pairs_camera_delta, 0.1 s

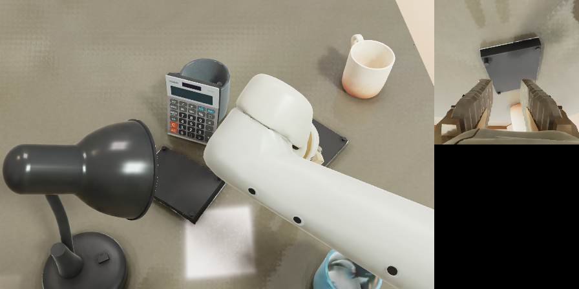R 137 15 717, 32 12 94, -65 -70 31, 34. Camera 671, 0 -59 -81

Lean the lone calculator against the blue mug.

position x=-3 y=+2 z=+9 rotation rx=-0.8 ry=+0.5 rz=-1.7 grip=+30
